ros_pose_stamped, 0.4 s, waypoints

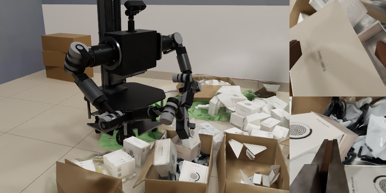R 651 -170 278, -4 58 -81, 49 -70 -52, 0. L 529 -67 292, 28 -69 -67, -72 31 -62, 73. Base. Camera 1302 -1249 947, -63 70 -34, 75 67 0
right_pose: {position: {x: 0.6510, y: -0.1697, z: 0.2782}, orientation: {x: -0.920, y: -0.246, z: -0.060, w: 0.299}}
right_gripper: {position: 0.0000}
left_pose: {position: {x: 0.5291, y: -0.0674, z: 0.2916}, orientation: {x: 0.426, y: -0.809, z: 0.404, w: 0.042}}
left_gripper: {position: 0.0732}
base: {forward: 0.0000, left: 0.0000, turn_left: 0.000}

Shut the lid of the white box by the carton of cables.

right_pose: {position: {x: 0.6696, y: -0.1688, z: 0.2757}, orientation: {x: -0.940, y: -0.125, z: -0.011, w: 0.319}}
left_pose: {position: {x: 0.5035, y: -0.0802, z: 0.2618}, orientation: {x: 0.324, y: -0.855, z: 0.405, w: -0.007}}
left_gripper: {position: 0.0740}
